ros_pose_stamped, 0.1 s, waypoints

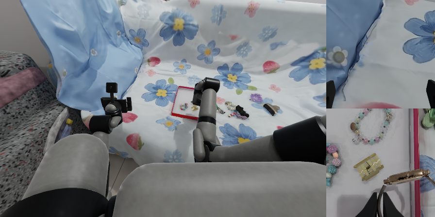R 591 -168 98, 46 -12 -88, -26 -97 -1, 6. L 540 272 181, 93 1 -37, 1 -100 0, 89. Base. Camera 60 62 617, 69 -1 -72, -1 -100 1
right_pose: {position: {x: 0.5912, y: -0.1682, z: 0.0981}, orientation: {x: 0.961, y: -0.128, z: 0.242, w: 0.029}}
right_gripper: {position: 0.0057}
left_pose: {position: {x: 0.5401, y: 0.2724, z: 0.1810}, orientation: {x: -0.828, y: -0.001, z: -0.560, w: 0.003}}
left_gripper: {position: 0.0888}
base: {forward: 0.0000, left: 0.0000, turn_left: 0.000}

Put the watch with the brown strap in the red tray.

right_pose: {position: {x: 0.5955, y: -0.1385, z: 0.0966}, orientation: {x: 0.959, y: -0.138, z: 0.247, w: 0.038}}
right_gripper: {position: 0.0000}
left_pose: {position: {x: 0.5401, y: 0.2724, z: 0.1808}, orientation: {x: -0.828, y: 0.000, z: -0.561, w: 0.004}}
